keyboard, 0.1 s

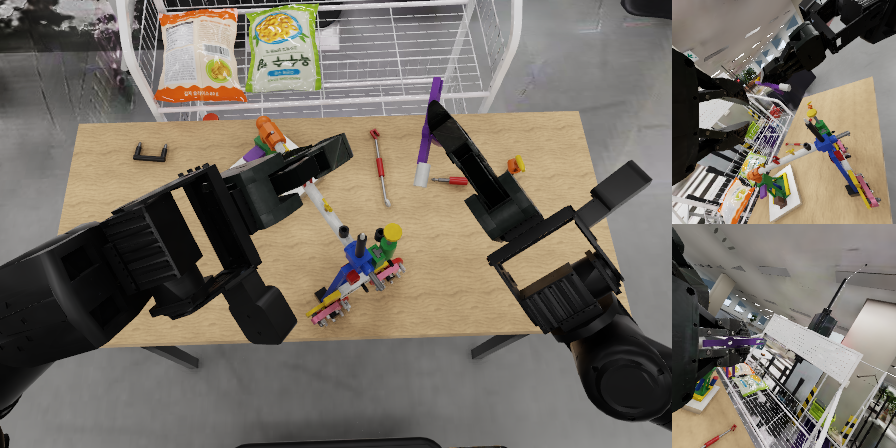R 121 500 353, -47 -2 88, 46 85 27, 13. L -6 500 302, 53 50 68, -76 64 12, 30. Camera 846, 0 92 38, 100 0 0

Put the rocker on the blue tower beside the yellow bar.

R> x13 L> d10 r7 s12 e3 j2
